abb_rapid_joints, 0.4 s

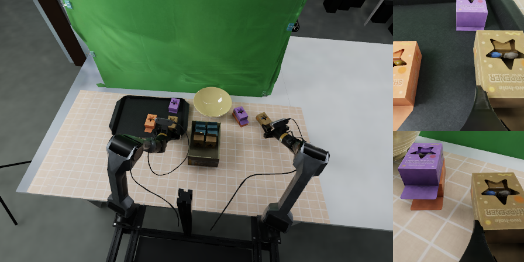R joints -25 126 -64 -68 -50 34, 502 -343 52, 81 42 -40, 46 -89 0, 45. L joints -20 110 -42 -25 -29 14, 427 182 51, 82 -8 -57, -11 -99 -1, 44. Camera -170 11 982, 54 3 -84, 8 -100 2
T_ROB_R: MoveAbsJ [-25.4,126.0,-63.8,-68.4,-49.8,34.0], vmax, fine, tool0;
T_ROB_R: g_MoveTo 44.8;
T_ROB_L: MoveAbsJ [-20.3,109.8,-42.0,-25.1,-29.3,13.5], vmax, fine, tool0;
T_ROB_L: g_MoveTo 44.3;

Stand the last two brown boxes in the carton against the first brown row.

T_ROB_R: MoveAbsJ [-25.5,125.6,-63.8,-69.4,-49.7,35.1], vmax, fine, tool0;
T_ROB_R: g_MoveTo 41.7;
T_ROB_L: MoveAbsJ [-20.1,109.1,-42.1,-25.7,-29.6,13.9], vmax, fine, tool0;
T_ROB_L: g_MoveTo 40.5;
